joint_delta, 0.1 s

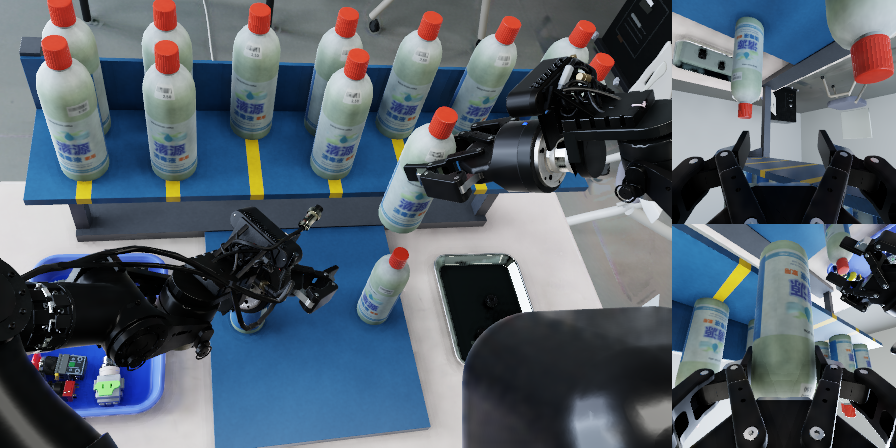R joints 143 -37 -37 86 -46 37 8, 447 -56 459, 52 51 -68, -70 71 0, 58. L joints -103 36 33 -108 72 10 9, 426 55 265, 56 -63 -54, 75 67 0, 72. Camera -7 193 994, 54 -20 -82, -10 -98 17

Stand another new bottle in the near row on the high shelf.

R479525504401452540580486 L541441498560526525473501
